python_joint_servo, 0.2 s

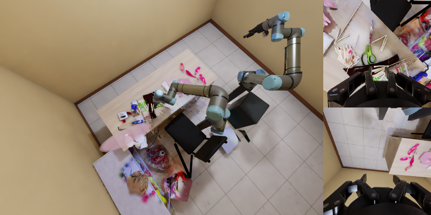R joints 46 -127 110 -96 -70 -40, 374 -355 435, 49 0 -87, -1 100 0, 87. L joints 114 -66 94 -127 -87 -10, 535 709 127, 10 12 -99, -57 82 4, 46. Camera 166 965 1449, 22 -21 -95, -69 -73 0
right.servo_j([0.799, -2.224, 1.927, -1.667, -1.227, -0.696])
right.gripper.move(0.087)
left.servo_j([1.991, -1.147, 1.649, -2.222, -1.518, -0.167])
left.gripper.move(0.046)

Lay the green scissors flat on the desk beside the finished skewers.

left.servo_j([1.938, -1.119, 1.566, -2.044, -1.567, -0.096])
